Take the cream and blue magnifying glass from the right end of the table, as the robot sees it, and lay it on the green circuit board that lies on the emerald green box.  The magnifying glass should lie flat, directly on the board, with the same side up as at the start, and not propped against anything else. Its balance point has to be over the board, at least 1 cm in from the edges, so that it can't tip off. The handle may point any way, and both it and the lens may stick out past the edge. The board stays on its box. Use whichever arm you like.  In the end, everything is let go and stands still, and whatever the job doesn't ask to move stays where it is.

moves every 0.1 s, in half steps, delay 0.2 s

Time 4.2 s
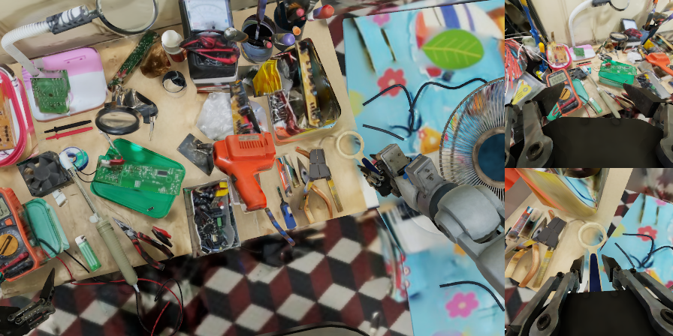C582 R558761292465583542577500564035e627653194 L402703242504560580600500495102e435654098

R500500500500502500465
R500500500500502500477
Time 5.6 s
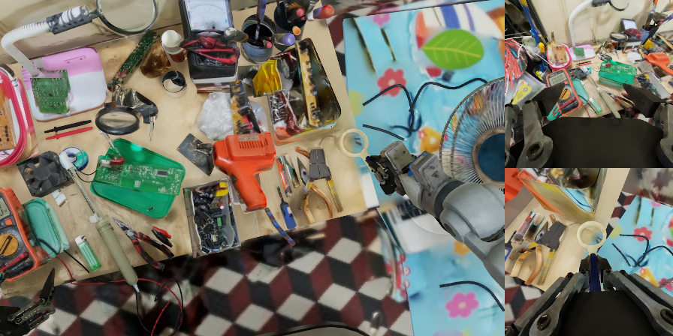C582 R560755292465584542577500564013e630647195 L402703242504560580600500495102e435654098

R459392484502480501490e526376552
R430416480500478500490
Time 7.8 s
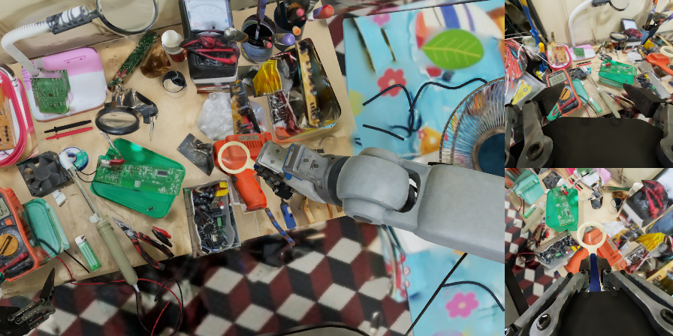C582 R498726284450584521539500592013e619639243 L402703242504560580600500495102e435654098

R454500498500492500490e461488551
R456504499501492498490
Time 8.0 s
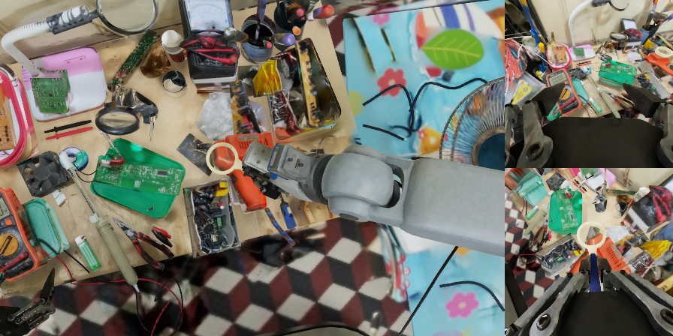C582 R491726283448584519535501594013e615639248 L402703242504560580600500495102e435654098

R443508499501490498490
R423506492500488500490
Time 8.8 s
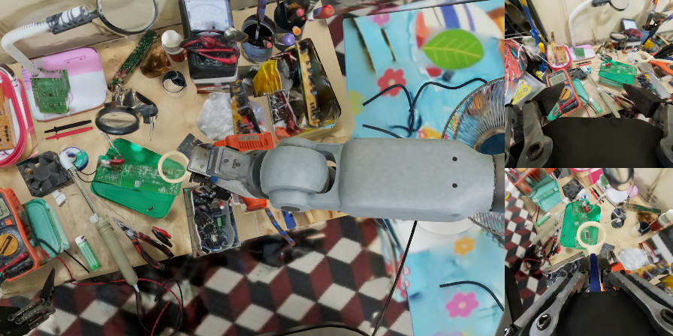C582 R469728281446584512523500597013e596639265 L402703242504560580600500495102e435654098

R472516497501494498490e458468536
R471514498501492498490
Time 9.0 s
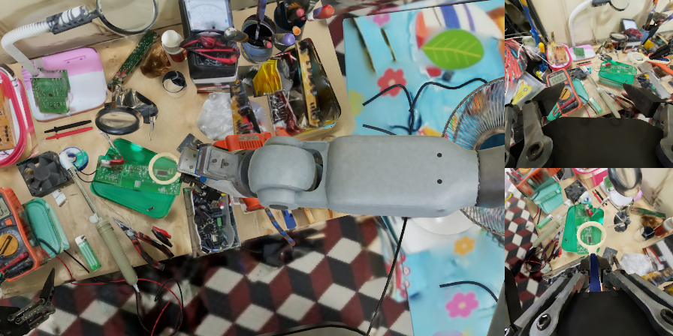C582 R465730281446584511521501598013e592640268 L402703242504560580600500495102e435654098

R480512503
R482510501500496500490
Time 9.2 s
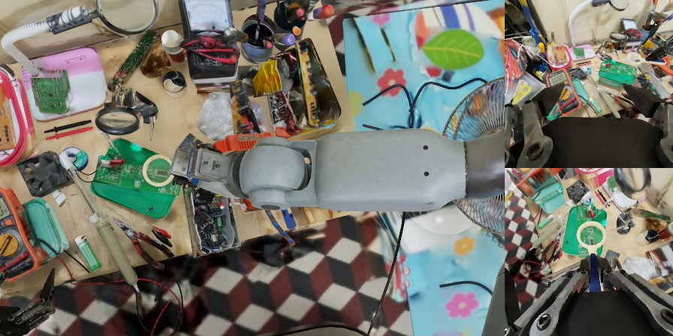C582 R462731280446584510519500598013e588637271 L402703242504560580600500495102e435654098

R484508498e470468523
R488510499e468458526
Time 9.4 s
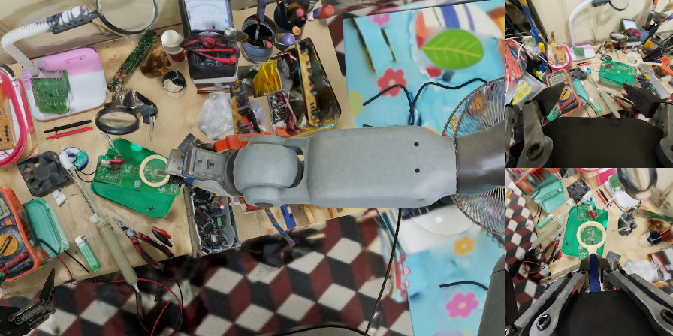C582 R460732281446584510518500598013e586636273 L402703242504560580600500495102e435654098

R493508502501496498490
R493508502
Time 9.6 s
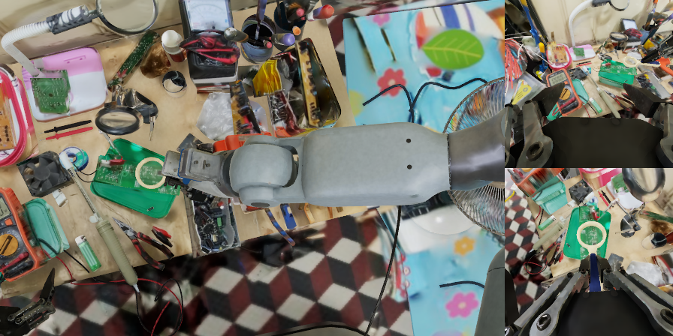C582 R458733280446584509517501599013e583634274 L402703242504560580600500495102e435654098

R492506501
R490506500e472470517
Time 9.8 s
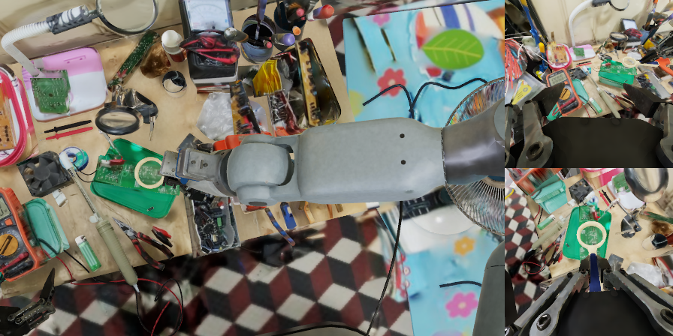C582 R458734280446584508516500599013e581632276 L402703242504560580600500495102e435654098

R494504498e475468516
hold
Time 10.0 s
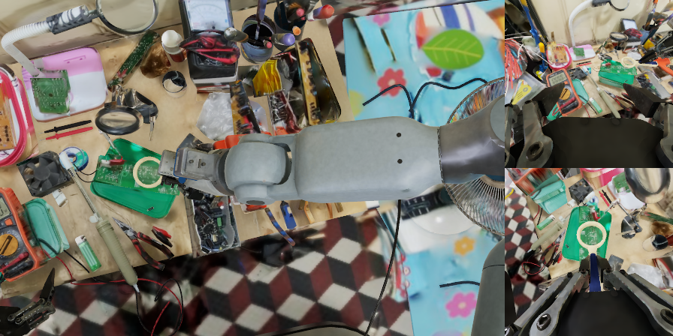C582 R457734280446584508516501599013e579631277 L402703242504560580600500495102e435654098

hold
hold
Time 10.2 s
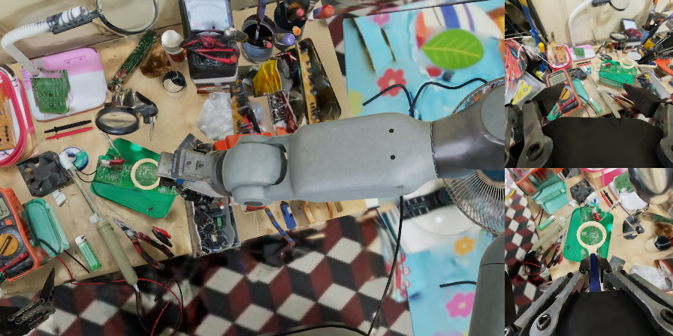C582 R456734280446584508515501599013e577628278 L402703242504560580600500495102e435654098

hold
hold
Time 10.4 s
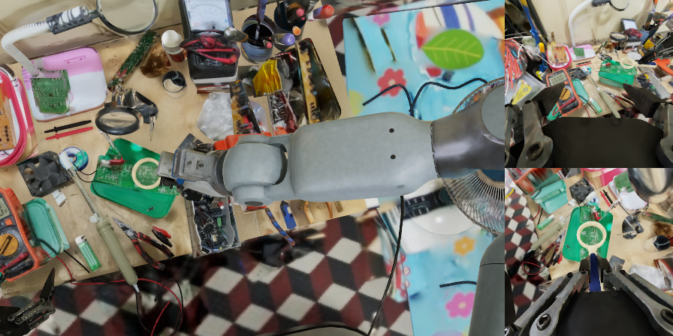C582 R457734280446584508515500599013e577628278 L402703242504560580600500495102e435654098

R493514500
R487524500500498500490
R487528498
R492520497e476492509
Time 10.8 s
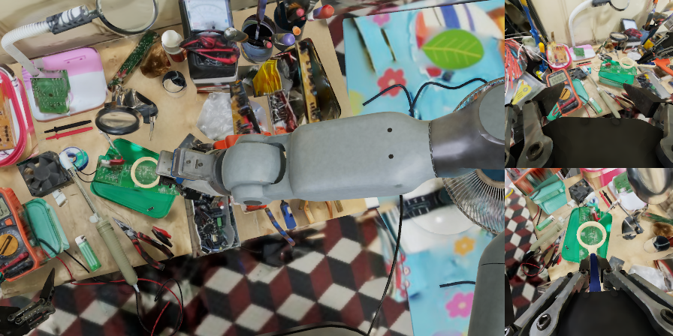C582 R456735281446584508515500599013e576629278 L402703242504560580600500495102e435654098

R494516498e476486509
R496514502
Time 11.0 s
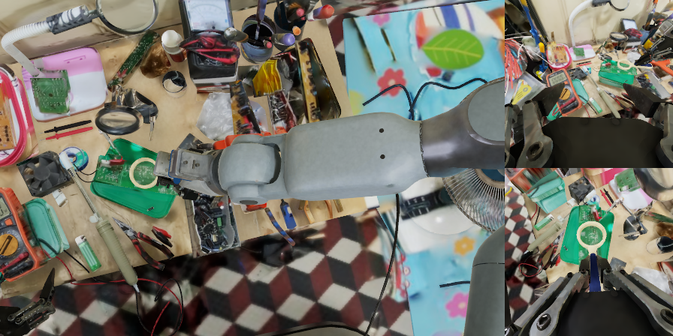C582 R454738280446584508515501599013e574629279 L402703242504560580600500495102e435654098

R495514504
R494514498
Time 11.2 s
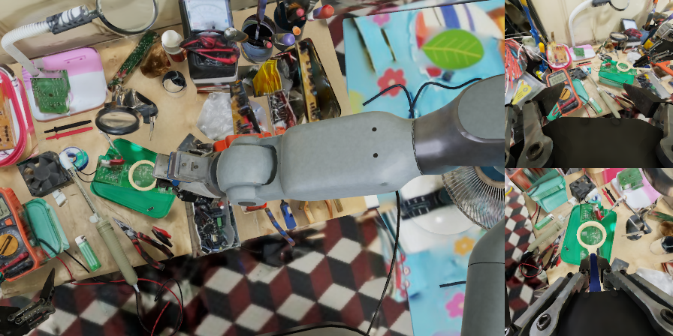C582 R454739280446584507514501599013e572628280 L402703242504560580600500495102e435654098

R496512495
R497512498e484492505
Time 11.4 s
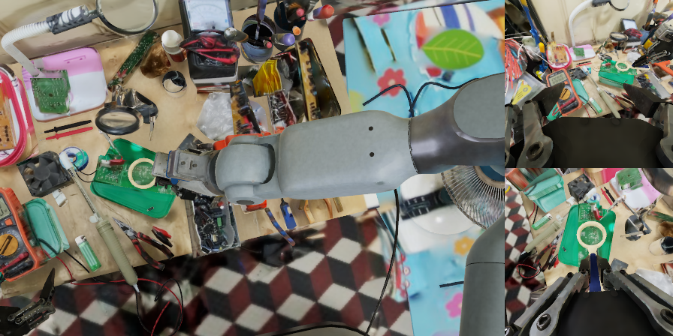C582 R453740281446584508515500599013e571629280 L402703242504560580600500495102e435654098

R494510498e482490507
R497506500
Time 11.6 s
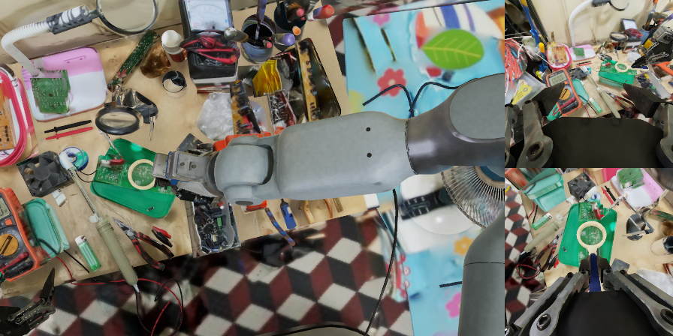C582 R453741280446584508515501599013e570629280 L402703242504560580600500495102e435654098

hold
hold
